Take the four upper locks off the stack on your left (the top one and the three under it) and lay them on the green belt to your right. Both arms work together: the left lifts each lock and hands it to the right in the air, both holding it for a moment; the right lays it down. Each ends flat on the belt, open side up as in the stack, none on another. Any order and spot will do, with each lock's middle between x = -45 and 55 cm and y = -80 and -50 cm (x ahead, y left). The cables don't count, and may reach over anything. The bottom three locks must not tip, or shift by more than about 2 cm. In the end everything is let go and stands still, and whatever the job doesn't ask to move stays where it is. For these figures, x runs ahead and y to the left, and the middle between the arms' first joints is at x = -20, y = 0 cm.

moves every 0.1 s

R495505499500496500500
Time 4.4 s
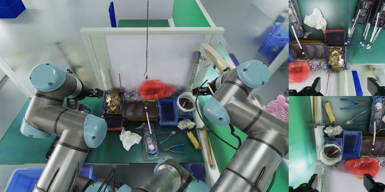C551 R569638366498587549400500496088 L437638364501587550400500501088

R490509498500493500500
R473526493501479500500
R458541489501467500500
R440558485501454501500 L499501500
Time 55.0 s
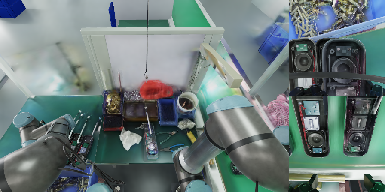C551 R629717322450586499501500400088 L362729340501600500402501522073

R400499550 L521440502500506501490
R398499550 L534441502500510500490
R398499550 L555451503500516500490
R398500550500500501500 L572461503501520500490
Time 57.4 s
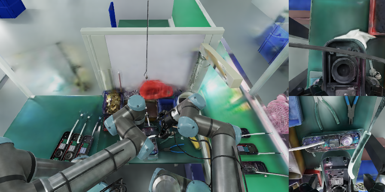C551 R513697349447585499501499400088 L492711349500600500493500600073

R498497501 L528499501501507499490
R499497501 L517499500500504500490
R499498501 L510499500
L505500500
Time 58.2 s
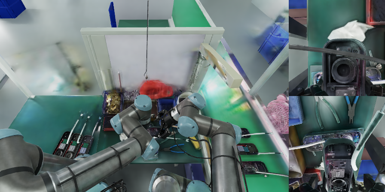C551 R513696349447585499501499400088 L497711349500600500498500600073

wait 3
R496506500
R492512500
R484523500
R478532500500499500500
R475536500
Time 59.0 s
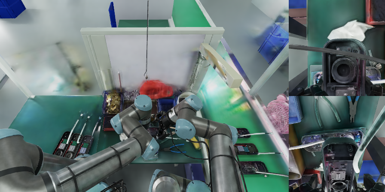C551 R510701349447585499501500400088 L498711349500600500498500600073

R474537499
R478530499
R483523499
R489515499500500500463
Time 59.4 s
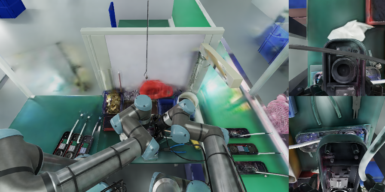C551 R505708349447585499502500400088 L498711349500600500498500600073

R493509499500500500463
R496505499500500500463
R498503499
R499502499500500500477
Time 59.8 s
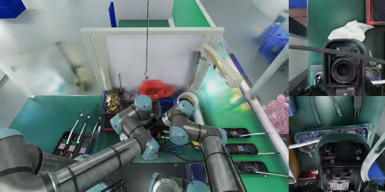C551 R504709349447585499502500400073 L497711349500600500498500600073

R499501498500500500478
R499501499500500500478
R499501498500500500478
R499501499
R499501498
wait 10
L500499501500500499515
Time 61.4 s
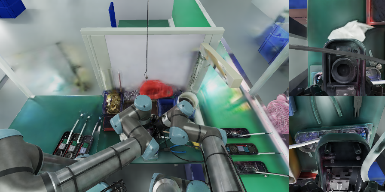C551 R504709349447585500501501400073 L497711349500600500498500600073

L501499501500500499515
R502501499 L499494501500500499515
R505501499 L499490501501500500515
R516501498 L487481501501500500514
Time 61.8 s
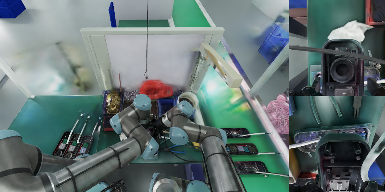C551 R504710349447585499502500400073 L497710349501600500498500600088

R526500499 L475473500
R543500499 L458468501
R557500499 L445465501
R574500499 L436469501
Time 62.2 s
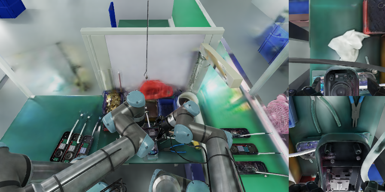C551 R513710349447585499502500400073 L488703349501600500498500600088

R586499499 L430475501
R594499498500500499490 L429481501
R600499497 L429486501
R602499496 L437490500
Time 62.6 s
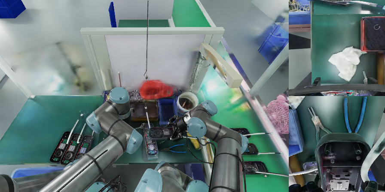C551 R535710349447585499502500400073 L472697349501600501498499600088

R604500495 L446493500
R605500488 L462496499
R605500481500500499490 L475498499
R605500466 L486499499
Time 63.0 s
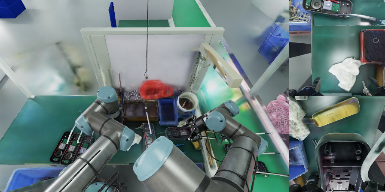C551 R560710348448585499502500400073 L461696349501600501498499600088

R605499453 L492500499
R604499439 L496500499
R604499428 L498501499
R603499421499500499490
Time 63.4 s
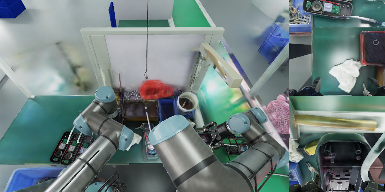C551 R586710336449586499502500400073 L460696349501600501498499600088

R603499417
R603499414
R602500413
R602502413
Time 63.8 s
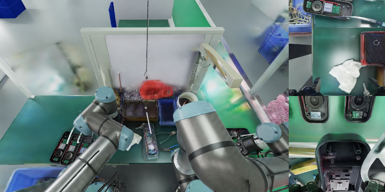C551 R612710317449586499502500400073 L460696348500600500498500600088

R601504413
R596515415500500499490
R592525417
R581538424
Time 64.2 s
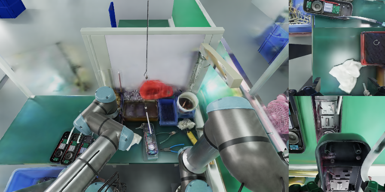C551 R636713298450586499502500400073 L460696348500600500498500600088

R572548431
R557554444
R544558455
R530556469
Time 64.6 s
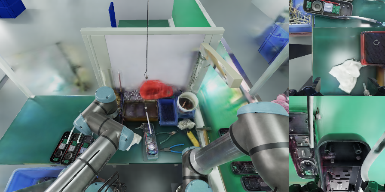C551 R651725285450587499502500400073 L460696348500600500498500600088

R519554480
R510548488
R504543493
R501534496
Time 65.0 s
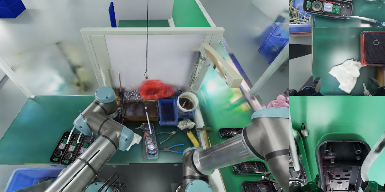C551 R655737281450587499502500400073 L460696348500600500498500600088

R500526498
R500518499
R499511499
R499507499
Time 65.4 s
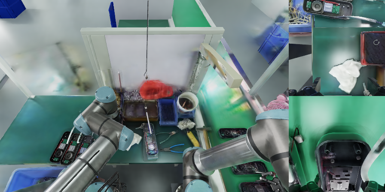C551 R655742281450587499502500400073 L460696348500600500498500600088

R499504499
R499502499
hold
hold
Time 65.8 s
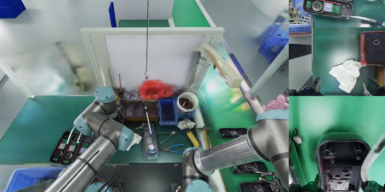C551 R655742281450587499502500400073 L460696348500600500498500600088

R500500500500500500515
R500500500500500500515
R500498500500500500515
R500496500500500500515
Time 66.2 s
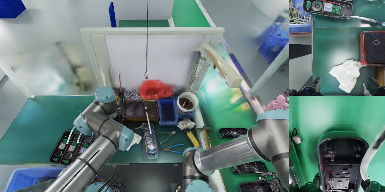C551 R655742281450587499502500400082 L460696348500600500498500600088

R500483500500500500511
R500470500
R501455500
R501443500
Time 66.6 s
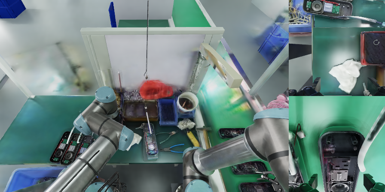C551 R655737281450586499502500400088 L460696348500600500498500600088

R501431500
R501421500
R501424501
R501429501
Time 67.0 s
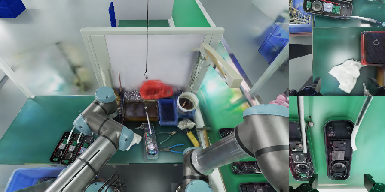C551 R655720281450586499502500400088 L460696348500600500498500600088

R501445501
R500459501
R500474501
R500484501
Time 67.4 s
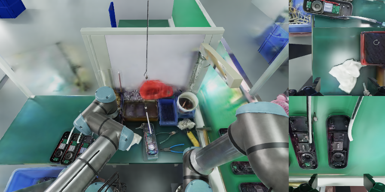C551 R655709281450586499502500400088 L460696348500600500498500600088

R501491501
R501495501
R501497501
hold
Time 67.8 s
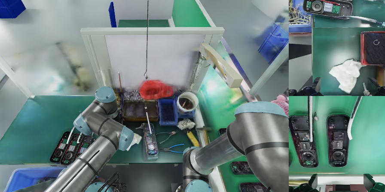C551 R655707281450587499502500400088 L460696348500600500498500600088

hold
hold
hold
hold
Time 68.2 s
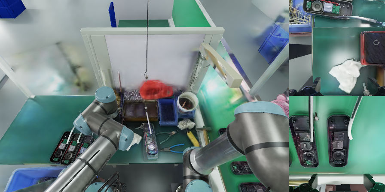C551 R655707281450587499502500400088 L460696348500600500498500600088

hold
hold
hold
hold
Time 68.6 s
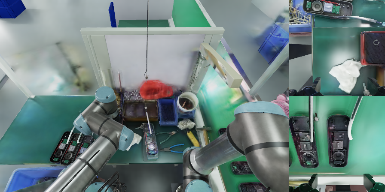C551 R655707281450587499502500400088 L460696348500600500498500600088

hold
hold
hold
hold
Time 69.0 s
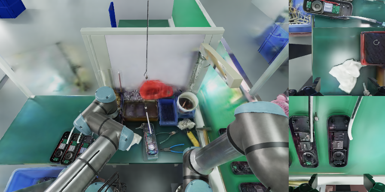C551 R655707281450587499502500400088 L460696348500600500498500600088

done
